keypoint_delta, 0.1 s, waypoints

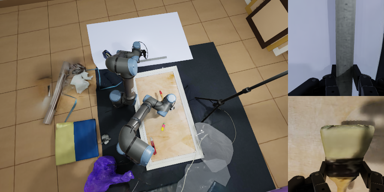R 201 1302 319, -4 99 13, -96 0 -29, 54. L -73 1410 852, 0 100 1, 16 1 -99, 28. Camera 1435, 0 96 28, 100 0 0

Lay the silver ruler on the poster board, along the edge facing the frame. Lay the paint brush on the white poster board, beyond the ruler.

R501506528463501487539501514 L499506501498500522505500477
